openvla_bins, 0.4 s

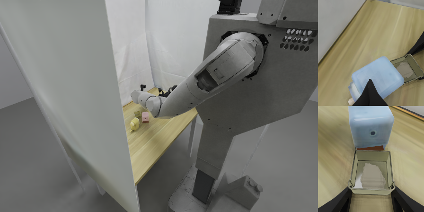R -18 -42 1489, -83 50 23, -11 -56 82, 52. L -131 -79 1424, 21 2 98, 97 15 -21, 0. Base. Head 0 64. Camera 826, 0 -83 -57

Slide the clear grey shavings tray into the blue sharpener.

120 128 129 128 127 128 116 128 128 128 128 128 128 0 128 128 128 128 128
